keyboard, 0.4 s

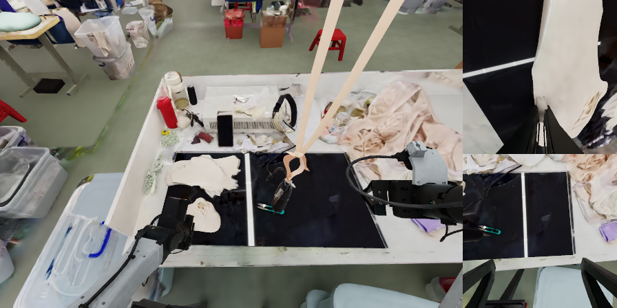R 340 396 175, 4 87 50, 100 -2 -5, 98. L -172 686 186, 5 93 36, 13 -36 92, 9. Camera 716, -2 80 60, 100 3 0

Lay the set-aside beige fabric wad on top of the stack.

L> d2 r67 w12 x9
